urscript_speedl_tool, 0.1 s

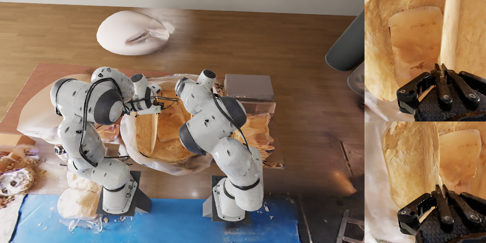R 72 1060 661, -21 98 -1, -98 -21 -5, 9. L -147 1072 650, 20 98 1, -98 20 -3, 9. Camera 1245, 1 88 48, 100 -1 0

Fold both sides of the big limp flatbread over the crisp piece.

speedl(in_tool([0.001, 0.090, 0.036, -0.13, -0.02, -0.01]), a=5) # right
rq_move(255) # right
speedl(in_tool([0.005, -0.082, 0.086, 0.18, 0.01, 0.00]), a=5) # left
rq_move(254) # left
